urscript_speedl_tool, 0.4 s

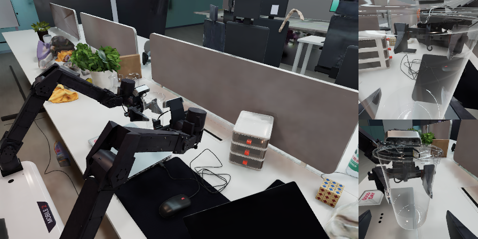R -59 448 745, -56 8 82, 83 2 56, 86. L -106 475 807, 76 8 -65, -65 -3 -76, 75. Camera 641, 0 52 85, 100 0 0

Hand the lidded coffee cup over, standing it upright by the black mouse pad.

speedl(in_tool([0.007, -0.005, 0.113, 0.00, 0.00, 0.00]), a=5) # right
rq_move(0) # right
speedl(in_tool([-0.005, -0.001, 0.002, 0.00, -0.01, -0.02]), a=5) # left
rq_move(55) # left
